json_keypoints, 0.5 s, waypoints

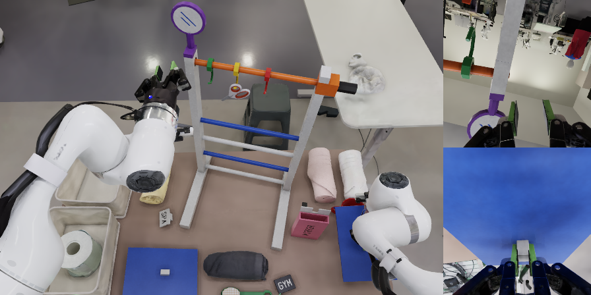R 334 -485 133, -19 -10 -98, 0 -99 10, 17. L 635 122 629, 99 -3 -13, -1 94 -33, 38. Camera 3 -10 1233, 55 0 -84, -1 -100 0
{"right": {"points": [356.3, -472.3, 249.9, 333.7, -466.2, 130.8, 333.9, -503.0, 134.6]}, "left": {"points": [516.4, 125.4, 645.3, 634.9, 148.8, 619.7, 635.7, 94.3, 638.6]}}

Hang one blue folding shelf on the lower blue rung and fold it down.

{"right": {"points": [375.0, -456.5, 283.0, 382.0, -472.4, 163.9, 380.8, -491.9, 168.1]}, "left": {"points": [523.0, 137.4, 623.8, 632.9, 173.8, 581.2, 645.0, 125.5, 609.7]}}
